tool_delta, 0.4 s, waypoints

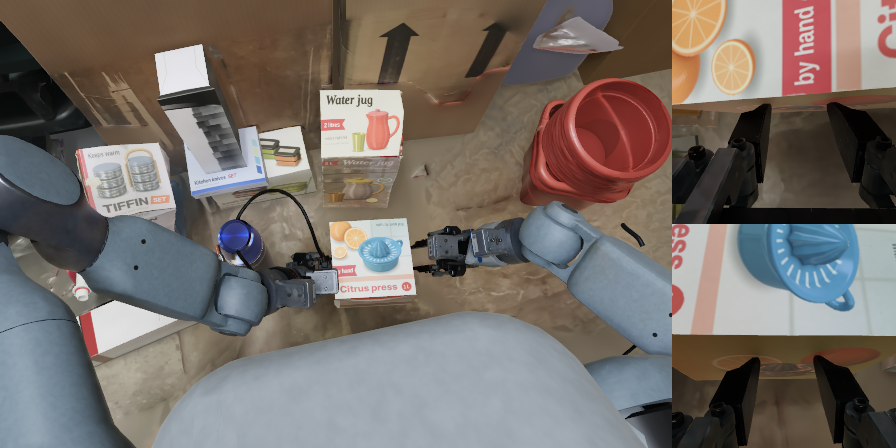R 150 1038 233, -63 78 5, -8 -13 99, 36. L -10 1043 213, 47 81 34, 7 35 -93, 36. Camera 1180, 0 96 28, 100 0 0

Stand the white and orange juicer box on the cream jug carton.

R523518485500503499499 L525479486501503500499
